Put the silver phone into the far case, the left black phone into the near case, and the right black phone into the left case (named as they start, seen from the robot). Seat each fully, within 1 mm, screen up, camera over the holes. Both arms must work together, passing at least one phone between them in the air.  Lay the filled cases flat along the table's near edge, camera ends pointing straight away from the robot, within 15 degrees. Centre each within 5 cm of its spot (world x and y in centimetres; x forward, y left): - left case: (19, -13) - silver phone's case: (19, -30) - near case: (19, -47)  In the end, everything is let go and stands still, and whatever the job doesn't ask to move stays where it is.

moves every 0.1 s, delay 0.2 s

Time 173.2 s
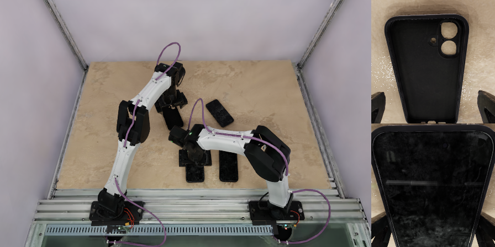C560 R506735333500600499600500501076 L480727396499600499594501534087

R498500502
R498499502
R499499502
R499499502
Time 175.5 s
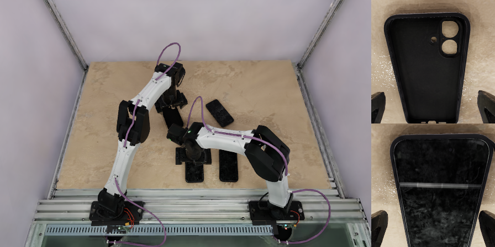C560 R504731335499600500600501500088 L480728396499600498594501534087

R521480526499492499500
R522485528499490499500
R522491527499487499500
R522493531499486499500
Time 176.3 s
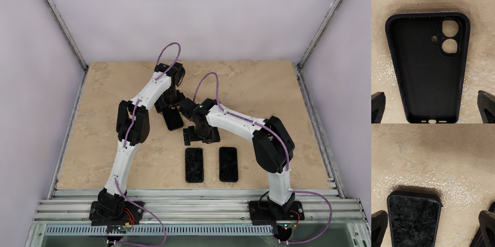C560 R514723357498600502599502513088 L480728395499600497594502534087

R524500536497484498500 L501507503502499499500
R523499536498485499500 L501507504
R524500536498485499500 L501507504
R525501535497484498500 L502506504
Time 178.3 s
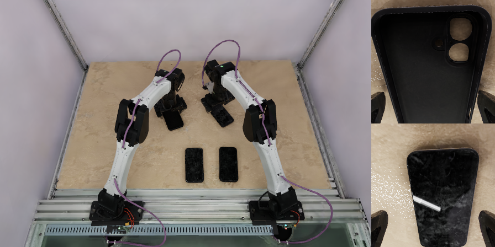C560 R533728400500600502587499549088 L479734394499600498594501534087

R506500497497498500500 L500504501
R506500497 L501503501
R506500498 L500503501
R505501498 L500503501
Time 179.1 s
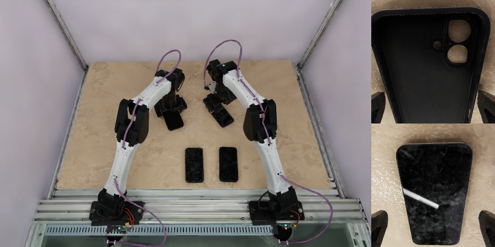C560 R535728400501600500586499551088 L480734395500600499594501534087

R498500500 L500503500
L500503500
L500503500
L500503500
L500502500
L500502500499500501481
L500502500499500501481
L500502500499500501488
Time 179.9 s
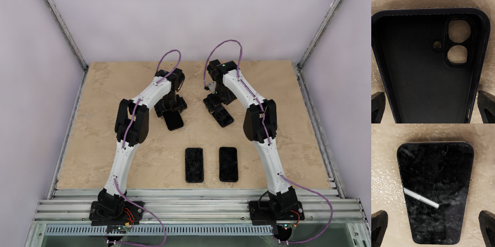C560 R535728400501600499586500551088 L480734395500600499594501535080

L500502501500500500493
L500502500500500500493
L500502500500500500493
R503501496508500504500 L499491500
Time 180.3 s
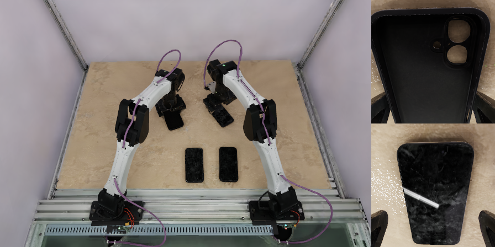C560 R535728400501600499586500551088 L480734395500600499594501535076

R506502492514500508500 L499479499
R508498488521500512500 L498471493500502500490
R502479506532499518500 L496467484499504501490
R499475516537500521500 L491471468498506501490
R500482517536499520500 L489468457500508500490
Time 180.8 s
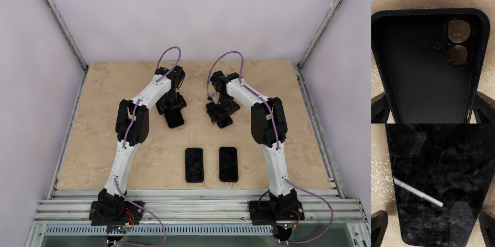C560 R539733389496600503586501551088 L480732395500600499594501535075

R498487519529499515500 L490467464502507499490
R496487518526499513500 L495468469506509497490
R496484517525498513500 L498476470507510497490
R499485508525498513500 L493487458504511498490
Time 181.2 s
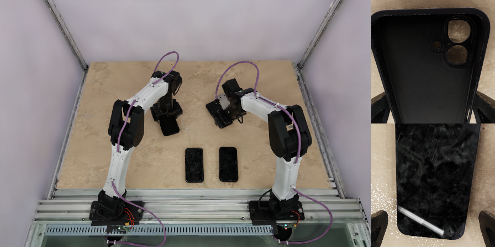C560 R541733388483595525586502551088 L476726384498600495595504532075

R502482506525499513500 L492488456504511498490
R501480509526499513500 L493486459506511497490
R500479510526499514500 L493486460507511496490
R499480511522499511500 L496487473506509497490
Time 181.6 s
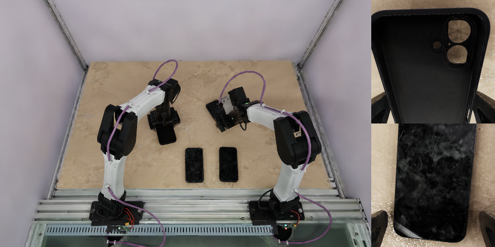C560 R543734386475589538586502552088 L473726369497600493597505525075

R499482511520499510500 L496490472505509497490
R498484511519498509500 L495493468504510498490
R499488507519498509500 L490496456503511498490
R500488506516499507500 L492492465503509498490
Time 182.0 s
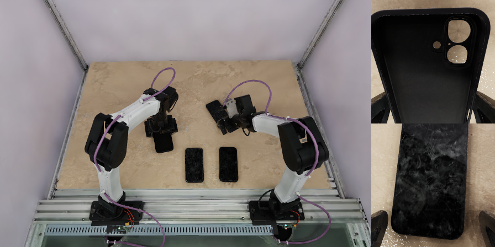C560 R543734386468581549585502552088 L471725359498600496598503519075

R499487507513499505500 L494492469505509497490
R499489506510500504500 L494496468504509497490
R500490505508500503500 L491502460502510499490
R501494503507500503500 L491505461502510499490
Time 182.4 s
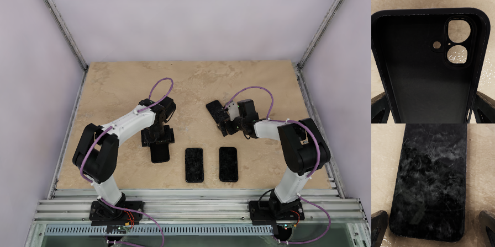C560 R543734386465576554585502553088 L469724349498600497599502513075

R501496503506500502500 L493507468503509498490
R501498502506500502500 L494509475503507498490
R501500502505500502500 L496512483503506498490
R501502502504500502500 L498512490503505498490
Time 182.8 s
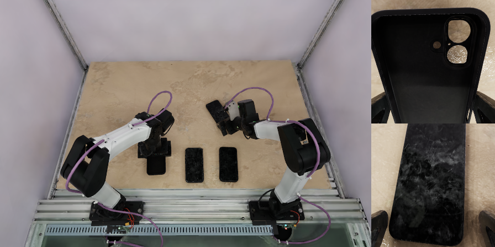C560 R543734387464574556585501553088 L466726336498600496600503505075

R501503502504500502500 L499513494503504498490
R502503501504500501500 L499511496503504498490
R502502501504500501500 L500510498503504498490
R502502500503500501500 L500509498502503499490
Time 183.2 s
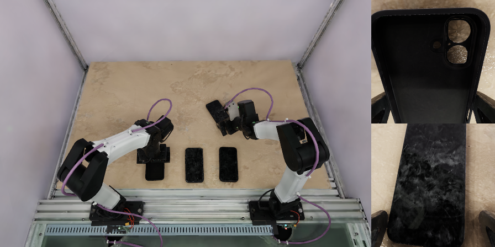C560 R543735387463574557585501553088 L465730334498600497600502504075

R502502500503500501500 L500509498502503499490
R502504499503500501500 L499510497501503499490
R503505499 L497511496501503500490
R503505498 L497509496500503500490
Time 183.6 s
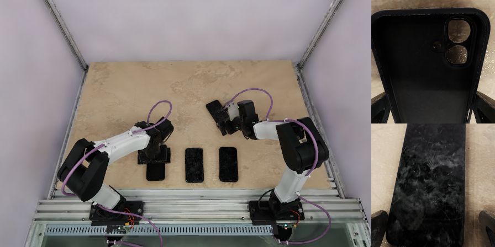C560 R543735388463573557585501553088 L466732335499600499600501503075

R503505497 L497507496500503500490
R503505496 L497506496500503501490
R503505496 L497505495500503501490
R504505496 L496505495499503501490
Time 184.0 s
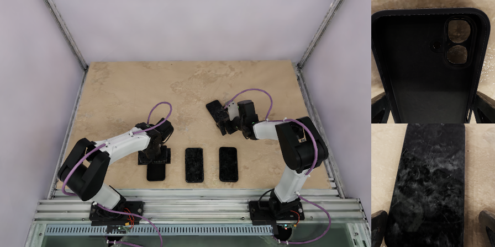C560 R543735388463572558585500553088 L466733335500600499600500503075

R503505496 L496505495499503501490
R503505496 L496504495
R503505496 L498502497
R503505496
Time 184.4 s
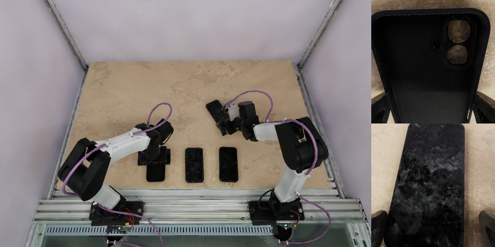C560 R543735388462570560584500554088 L465734334499600498600501502075

R503505496
R503505496
R503505496
R503505496
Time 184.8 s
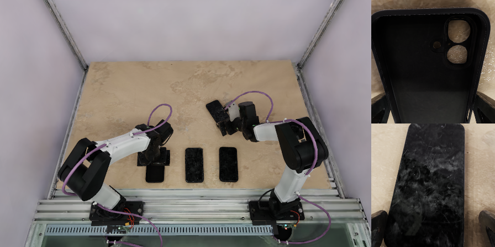C560 R543735388461570560584500554088 L465735333499600498600501501075

R503505496
R502504496
R502504496
R502504496
R502504497
R501503498
R501503498
R501503498
R501503498
R501503498
R501503498
R501503498
R501503498
R501502498
R501502498
R501501498 L500500500500500500514
R501500498 L500500500500500500513
R501500498 L500500500500500500511
R501500498
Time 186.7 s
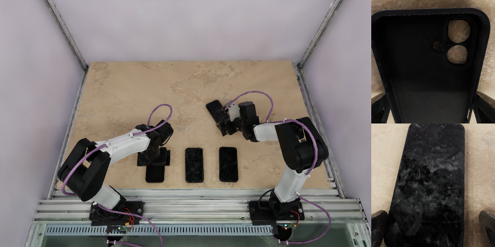C560 R543735388461570560584500554088 L465734333499600498600501500086

R501500498499500500460
R501500498499500500460
R501498498499500500460
R500498499499500500460
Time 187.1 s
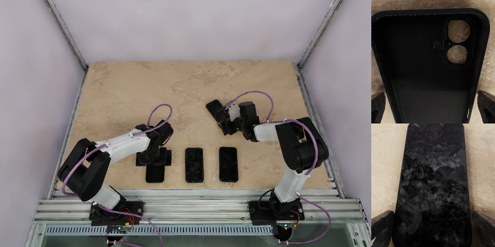C560 R543735388462570560584500554071 L465734333499600498600501500087

R500498499499500500460
R500498499499500500460
R500498499 L500489500
R499498499 L500478500
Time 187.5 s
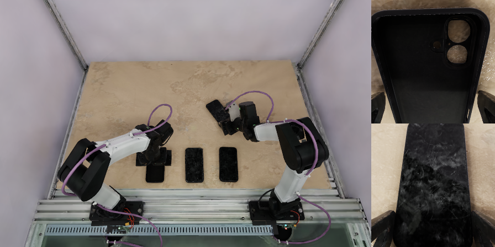C560 R543735388462570560584500554071 L465734333499600498600501500087

R499498500 L502468504501498500500
R499498500 L505461508501497500500
R499487501 L509462516500495500500
R498476501 L509466518499493501500
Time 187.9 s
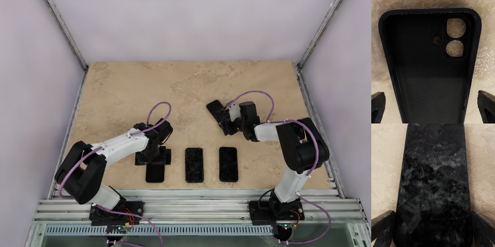C560 R543735387462571559584500554071 L466728335500600500600500500087

R495467501501501501490 L512472525497491502500
R490458504504502501490 L514478529496490503500
R487460510507502503490 L509488521495492503500
R481459514510503504490 L508491524496490503500
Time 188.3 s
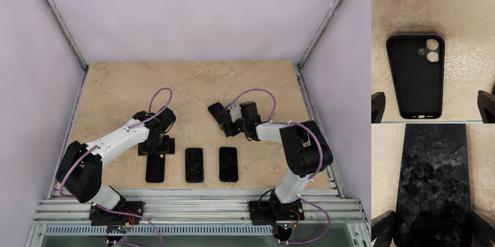C560 R545734383465577554585502553071 L471719341502600503600498503087

R472456516513502505490 L508490527496490503500
R467453517515501505490 L513488534497489502500
R461452516516501506490 L515490539498488501500
R456451516517502507490 L514490537497488502500
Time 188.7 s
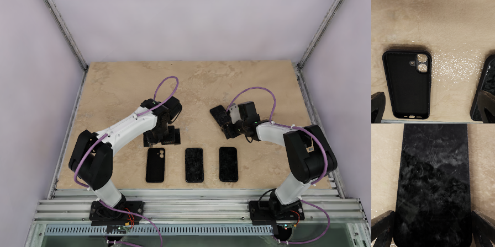C560 R545733378471582549588502548071 L477714351501600502600499509087

R453449518518503508490 L514490536497488502500
R446449516519504509490 L515490537497488502500
R441449515520505511490 L513491536496488502500
R450449521520505512490 L506495524496490503500
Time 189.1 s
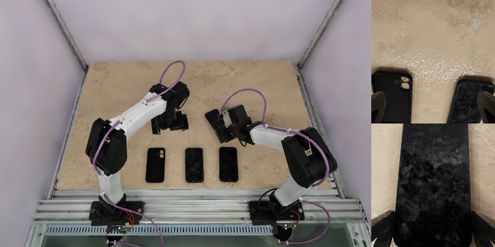C560 R537732372475584548588499547071 L484711363502600503599498516087

R449449522521505513490 L505496523495490503500
R459449530521505514490 L498499511495491503500
R450449526521505514490 L502496518496491502500
R452448529521503515490 L498500511496492502500
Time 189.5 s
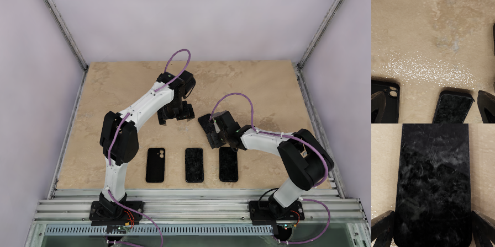C560 R531732367479585548589497545071 L488709371501600502598498521087

R454449531521502515490 L497501509497493502500
R449450528521503516490 L499501511496493503500
R454452530520504515490 L498501510496494502500
R454452530520502516490 L498502510497494502500
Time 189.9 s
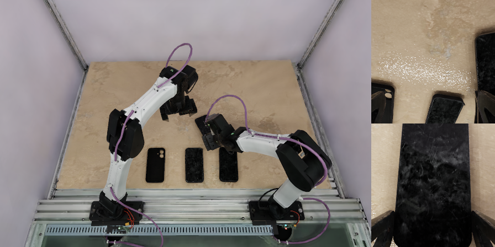C560 R527731365482585550591495542071 L490707374501600501597499524087

R446452526520503516490 L498503512496493502500
R451452528520503516490 L497502510497493502500
R452452528519502516490 L498502510497494502500
R446452523519503517490 L493507502496495503500
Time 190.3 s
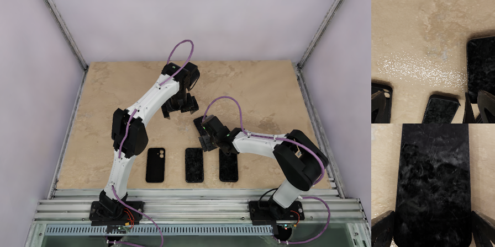C560 R522731363485584551591492540071 L493705378502600502596498526087

R451453526519503517490 L493505501497495502500
R442453521519504517490 L493504502498495502500
R447454523518502518490 L494504503498496502500
R445454522518504518490 L494504503498496501500
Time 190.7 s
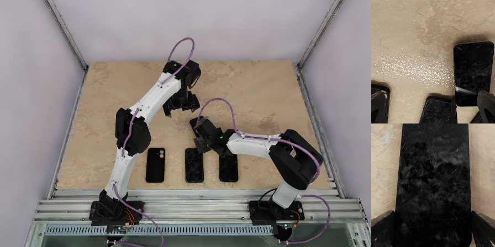C560 R518731361486584552592491539071 L492706378501600501596499527087

R445454521518504518490 L496504503498497501500
R448455522518504518490 L498503501
R448455520517503518490
R450456520517503518490 L501499499
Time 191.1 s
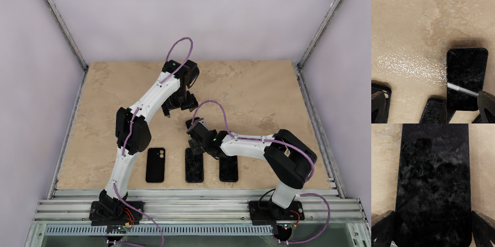C560 R513730360487583554593490537071 L491707379499600499595501531087

R450456521516503518490 L502498500
R449456520516503518490 L502498500
R451456520516503518490 L502498500
R452457520516503518490
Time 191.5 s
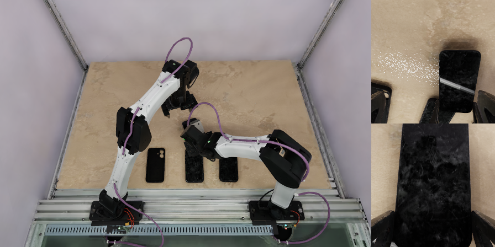C560 R509730358489583555593489535071 L490707379499600499595501531087

R453457519516502519490
R453458519516502519490
R455458520516501519490
R456458522516501519490
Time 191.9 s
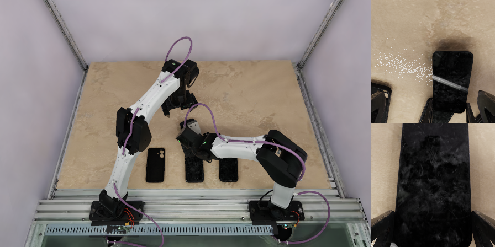C560 R507730357490583556594489533071 L491707379499600499595501531087

R457458522515501519490
R458457523515501519490
R458457523515500519490
R458457523515500519490
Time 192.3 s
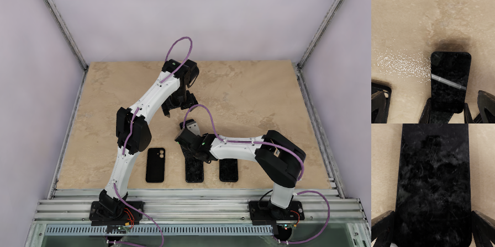C560 R506730357491582556594489532071 L491707379499600499595501531087

R460461521515500518490
R466467518513500517490
R474475515510500515490
R480481513508500512490
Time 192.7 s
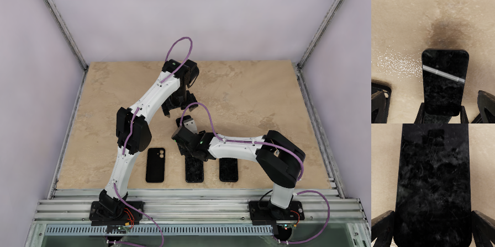C560 R502725359487579560594491532071 L491707379499600499595501531087

R483483511506500511490
R486485510505500509490
R488488508504500508490
R491490506503500506490
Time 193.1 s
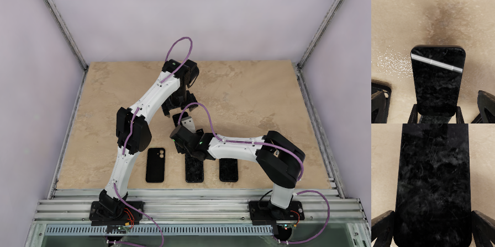C560 R498722361483575564595495531071 L491707379499600499595501531087

R493492504502500505490
R496494503501500503490
R498496501
R499497500
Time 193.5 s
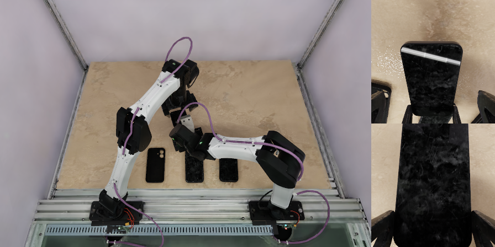C560 R496720362479572566595499531071 L491707379499600499595501531087

hold
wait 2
L500509497501501500500
L500516494
L500518493
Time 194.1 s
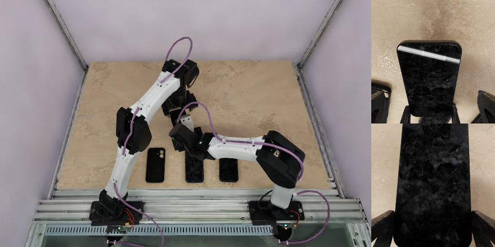C560 R495720362479572566595499531071 L491707379499600498595501531087

R501501499 L502508498504502498500
R501502499 L506497503507502496500
R501503499 L505494503507502495500
R501502498 L503494501507501496500
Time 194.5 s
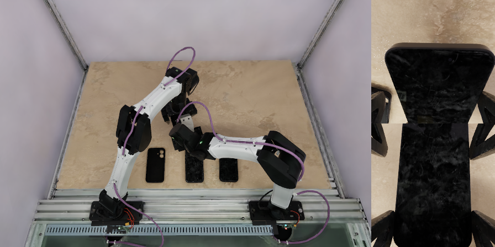C560 R495719362478571567595500531071 L489717376495600493595507531087

R501503498 L502496501506501496500
R501502499 L503495501506501497500
R501502499 L504494502506501497500
R501502499 L503493501505501497500
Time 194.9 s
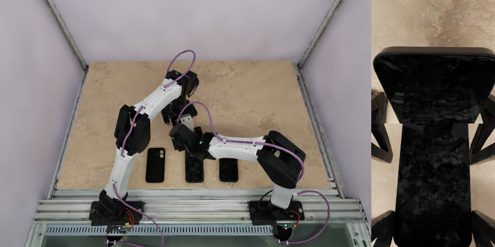C560 R495719362478571567595500531071 L489720376496600494595505531087

R501502499 L502493501505501497500
L501490501505501497500
L501489501505501497500
L501487501505501497500
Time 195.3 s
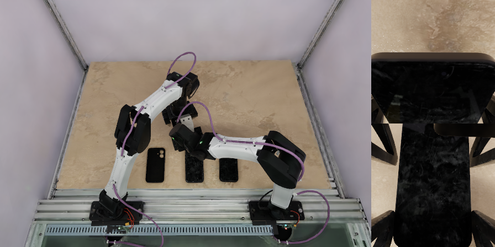C560 R495719362478572566595500532071 L490722376497600494595505530087

L501486500505501497500
L501486500504501497500
L500486500504501497500
L501486501504501498500
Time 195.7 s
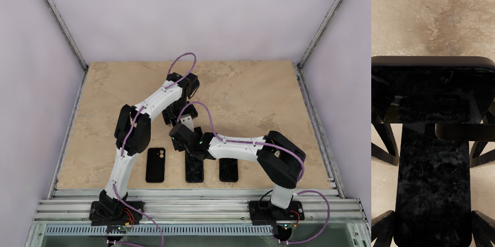C560 R495719362478572566595500532071 L490722376497600495595504530087

L501491500503501498500
L501497500
L500503499
L500504500
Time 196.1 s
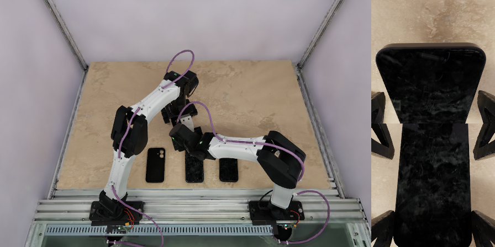C560 R495719362478572566595500532071 L490718376500600499595501530087

L500504500
L500504500
L500504500
L500504500
L500504500
L500504500
L500504500
L500504500499499501460
L500504500499499501460
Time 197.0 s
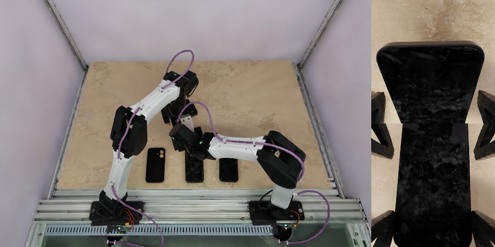C560 R495719362478572566595500532071 L490717376500600499596500530087

L500504500499499501460
L499503500499499501460
L499503500499499501460
L499502500500499501460
